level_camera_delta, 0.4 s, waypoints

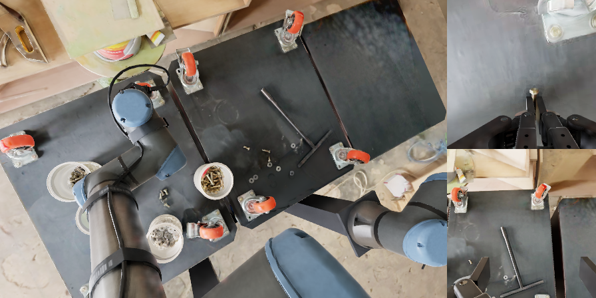R 533 268 168, -24 86 44, 90 3 44, 88. L -72 804 114, 1 100 0, 97 0 25, 5. Camera 829, 22 97 7, 98 -22 0

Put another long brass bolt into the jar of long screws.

L560377454500471501495
